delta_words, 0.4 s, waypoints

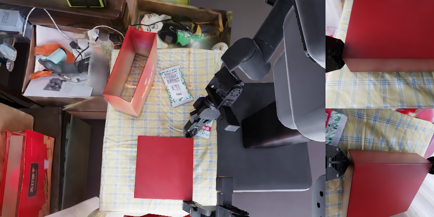R 83 932 120, -44 72 -54, -86 -50 3, 0. L 75 925 -112, -49 86 18, 87 50 -4, 0. Camera 965, 0 97 22, 100 0 0

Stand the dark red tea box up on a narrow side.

R up 31 near 10 tipnear 1 tipright 3 L right 1 up 28 away 12 tipaway 1 cw 1 tipright 3 open 1
